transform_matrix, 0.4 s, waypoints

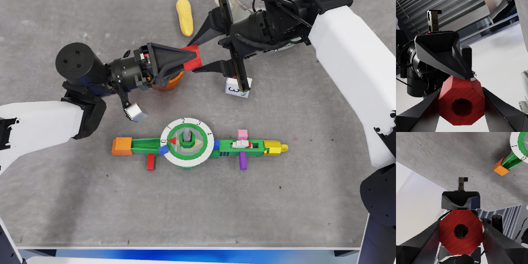R 394 10 247, 3 82 -58, -87 -26 -41, 40. L 392 18 246, 22 -96 14, 44 -3 -90, 40. Camera 4 -1 706, 46 0 -89, 3 -100 2
right matrix: 0.485 -0.874 0.029 0.394 -0.515 -0.259 0.817 0.010 -0.706 -0.411 -0.576 0.247; gripper: 0.040
left matrix: -0.870 0.438 0.225 0.392 -0.264 -0.030 -0.964 0.018 -0.416 -0.898 0.142 0.246; gripper: 0.040

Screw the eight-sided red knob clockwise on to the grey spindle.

right matrix: 0.485 -0.874 0.028 0.393 -0.515 -0.259 0.817 0.010 -0.707 -0.411 -0.576 0.248; gripper: 0.000
left matrix: -0.871 0.438 0.225 0.392 -0.264 -0.030 -0.964 0.019 -0.415 -0.899 0.141 0.246; gripper: 0.051
